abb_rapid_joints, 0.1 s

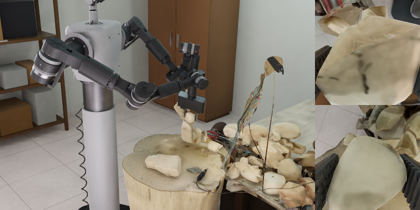R joints -32 105 36 -50 57 85 -32, 478 130 174, -11 39 -92, 98 -9 -15, 53. L joints -130 -80 144 -112 -54 136 -33, 417 301 237, -19 21 -96, -70 -71 -2, 61. Camera 948 -1675 914, -32 88 -34, 94 34 0
T_ROB_R: MoveAbsJ [-31.9,104.8,36.4,-50.3,57.0,84.7,-32.3], vmax, fine, tool0;
T_ROB_R: g_MoveTo 52.7;
T_ROB_L: MoveAbsJ [-129.7,-79.7,144.4,-111.8,-53.7,135.9,-32.7], vmax, fine, tool0;
T_ROB_L: g_MoveTo 61.1;

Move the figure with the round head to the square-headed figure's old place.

T_ROB_R: MoveAbsJ [-34.7,97.8,33.6,-67.5,56.7,88.3,-18.3], vmax, fine, tool0;
T_ROB_R: g_MoveTo 11.7;
T_ROB_L: g_MoveTo 20.0;
